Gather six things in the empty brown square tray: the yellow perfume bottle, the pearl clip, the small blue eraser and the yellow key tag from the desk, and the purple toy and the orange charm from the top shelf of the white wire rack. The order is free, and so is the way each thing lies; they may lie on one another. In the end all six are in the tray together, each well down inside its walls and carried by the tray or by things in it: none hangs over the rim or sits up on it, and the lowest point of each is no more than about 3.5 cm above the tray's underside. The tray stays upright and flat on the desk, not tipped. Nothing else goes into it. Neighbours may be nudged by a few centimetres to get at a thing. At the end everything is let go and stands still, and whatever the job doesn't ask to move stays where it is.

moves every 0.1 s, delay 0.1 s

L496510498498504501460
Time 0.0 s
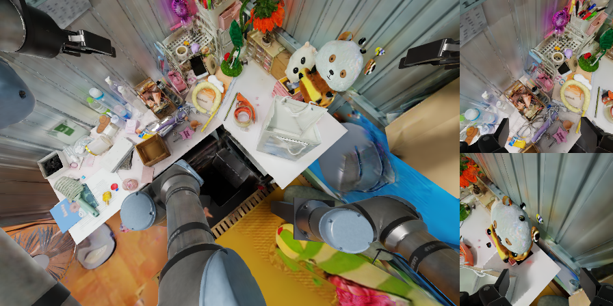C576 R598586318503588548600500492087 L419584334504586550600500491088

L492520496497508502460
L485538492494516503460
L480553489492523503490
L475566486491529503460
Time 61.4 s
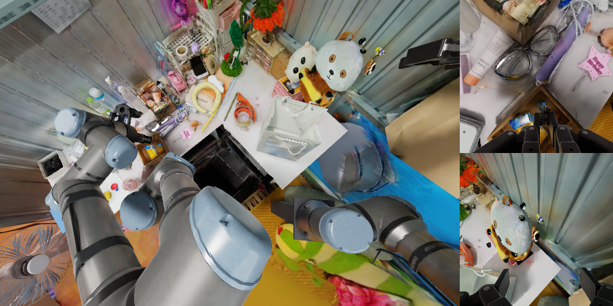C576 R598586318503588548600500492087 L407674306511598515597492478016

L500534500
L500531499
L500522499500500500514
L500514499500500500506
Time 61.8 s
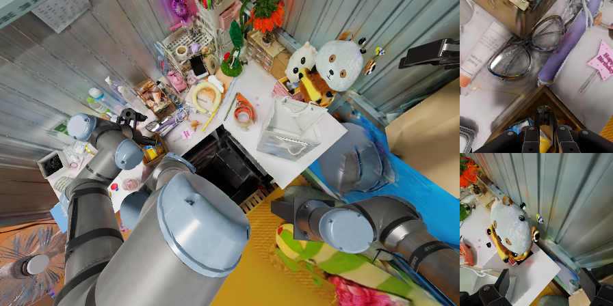C576 R598586318503588548600500492087 L407681306511598515597492478016

L500508499500500500506
L500504500500500500506
L500502500500500499506
L500501500500500499494
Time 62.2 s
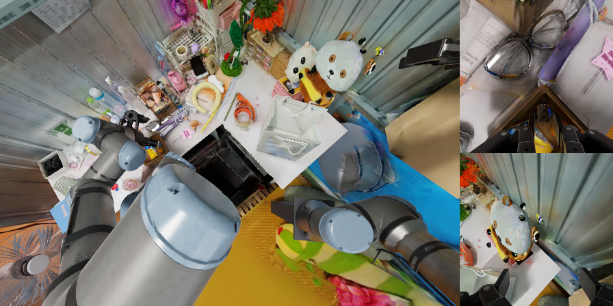C576 R598586318503588548600500492087 L407683306511598515597492478022

hold
hold
hold
hold
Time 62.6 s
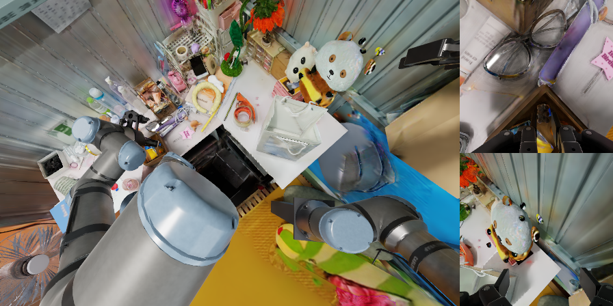C576 R598586318503588548600500492087 L408683306512598515597491478021

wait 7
L501488501
L502475502
L494466493498499500500
L485459484497497500500
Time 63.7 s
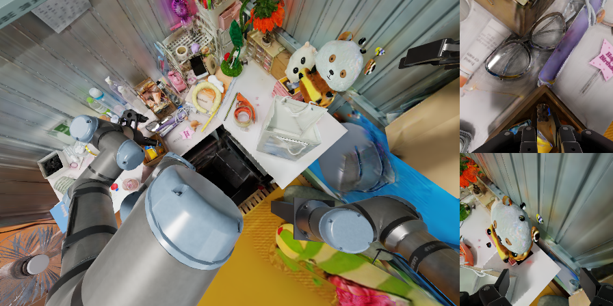C576 R598586318503588548600500492087 L407680306512598515597492478021

L466464464494492499525
L449471448491488499525
L437480433490484499525
L429486423489482500525
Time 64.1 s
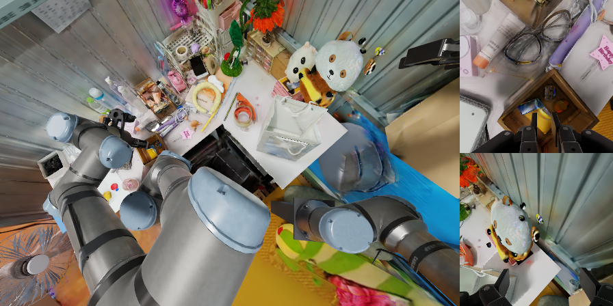C576 R598586318503588548600500492087 L398672297511599511598490485028

L426491417490481502518
L425493414492480503500
L425494412493480504500
L426495411494480505500
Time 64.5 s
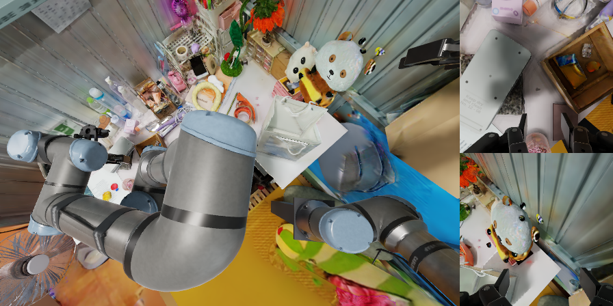C576 R598586318503588548600500492087 L380670277508600504600492502046

L429496414495481506500
L432497417496481506500
L444497430496484505500
L454498443497487504500
